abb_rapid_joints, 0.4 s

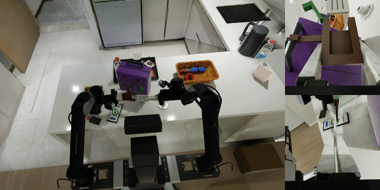R joints 17 123 -53 -36 57 -8, 379 -59 166, 18 94 -30, 87 -29 -40, 3. L joints -11 141 -60 -70 -72 80, 424 88 144, 11 -99 -6, -41 1 -91, 58. Camera -155 9 1018, 55 -3 -83, -9 -100 -2
T_ROB_R: MoveAbsJ [16.6,123.3,-53.2,-36.0,57.1,-8.0], vmax, fine, tool0;
T_ROB_R: g_MoveTo 3.2;
T_ROB_L: MoveAbsJ [-11.5,141.5,-59.6,-70.2,-72.4,80.4], vmax, fine, tool0;
T_ROB_L: g_MoveTo 57.9;

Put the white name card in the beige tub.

T_ROB_R: MoveAbsJ [16.4,123.0,-52.8,-36.0,56.7,-8.2], vmax, fine, tool0;
T_ROB_R: g_MoveTo 0.0;
T_ROB_L: g_MoveTo 17.0;
